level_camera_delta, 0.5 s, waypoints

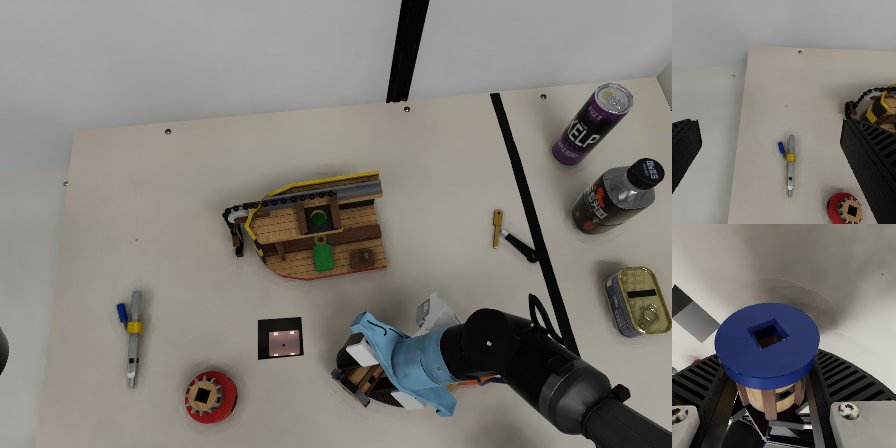R 33 664 57, -53 85 -4, 69 40 -60, 42. L -330 372 58, -7 62 78, 99 -3 11, 95. Camera 710, 0 92 39, 100 0 0

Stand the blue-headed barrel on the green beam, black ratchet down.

R494484519563438500458 L500500500
